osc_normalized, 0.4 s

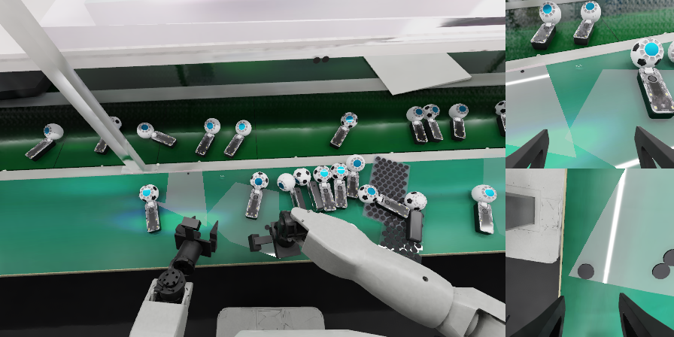R 342 -14 56, -4 10 -99, 99 16 -3, 44. L 401 215 121, 89 -22 -41, -24 -97 0, 71. Base. Head 0 60. Camera 162 59 855, 50 1 -87, -1 -100 -2

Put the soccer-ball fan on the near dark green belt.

[-0.036, 0.006, -0.024, 0.004, 0.022, 0.007, 0.03, 0.000, 0.000, 0.000, 0.000, 0.000, 0.000, -0.55, 0.000, 0.000, 0.000, 0.000, 0.000]
